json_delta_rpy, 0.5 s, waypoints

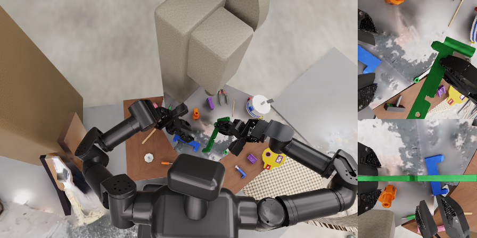R 386 -131 134, 26 55 -79, 46 65 60, 8. L 355 4 102, -9 -69 -72, -92 -22 33, 44. Camera 20 58 1302, 32 1 -95, 6 -100 1

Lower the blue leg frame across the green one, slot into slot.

{"right": {"position": {"x": -0.1, "y": 0.0, "z": -0.2}, "rotation": {"roll": -0.1, "pitch": 0.1, "yaw": 0.0}, "grip": 0.00}, "left": {"position": {"x": 4.8, "y": 59.3, "z": -50.1}, "rotation": {"roll": 14.8, "pitch": -15.4, "yaw": -38.3}, "grip": 0.58}}
